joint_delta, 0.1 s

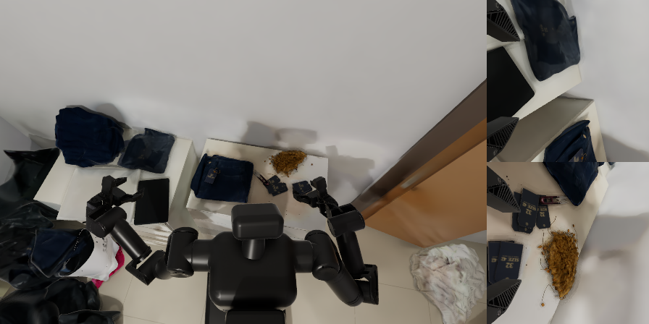R joints 24 -33 -26 -151 -39 70 14, 385 -258 107, 70 33 -63, 43 -90 1, 94. L joints 0 27 54 -101 -18 30 -93, 378 557 121, 72 -37 -59, -48 -87 -5, 103. Camera -135 33 1322, 47 0 -88, 1 -100 1

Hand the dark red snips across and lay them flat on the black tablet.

R369471643526488559457483
